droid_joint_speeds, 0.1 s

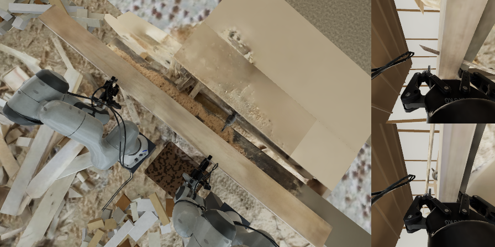R joints 90 40 3 -141 -91 90 92, 243 -27 49, 100 6 -3, -3 0 -100, 76. L joints 89 38 2 -144 -103 90 93, 250 772 49, 97 24 -4, -3 -1 -100, 76. Camera 196 127 1094, 11 9 -99, 63 -78 0

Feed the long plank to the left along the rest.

[-0.01, 0.02, 0.00, 0.06, -0.02, 0.00, -0.04, 0.15, 0.01, 0.03, -0.01, 0.04, -0.05, -0.03, 0.02, 0.14]
